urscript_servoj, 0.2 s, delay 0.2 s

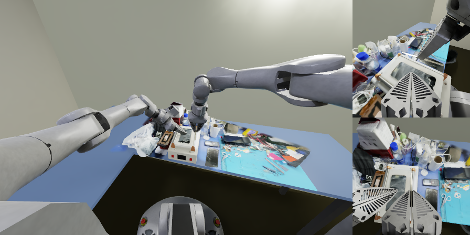R joints 9 -23 -106 -67 156 -30 -61, 419 -94 155, 34 -4 -94, -14 -99 -1, 6. L joints 23 19 59 -45 -20 20 -58, 436 -25 121, 21 -68 -70, -96 -29 -1, 0. Base. Camera -238 25 630, 86 1 -50, 1 -100 0
servoj([0.1514, -0.4037, -1.8533, -1.1722, 2.7284, -0.5307, -1.0610]) # right
rq_move(243) # right
servoj([0.4022, 0.3332, 1.0271, -0.7858, -0.3422, 0.3516, -1.0161]) # left
rq_move(255) # left
set_base([0.000, 0.000, 0.0000])

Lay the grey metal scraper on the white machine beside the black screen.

servoj([0.1797, -0.3299, -1.9376, -1.1250, 2.8188, -0.4494, -1.0641]) # right
rq_move(255) # right
servoj([0.4017, 0.3296, 1.0306, -0.7778, -0.3402, 0.3555, -1.0169]) # left
set_base([0.000, 0.000, -0.0006])
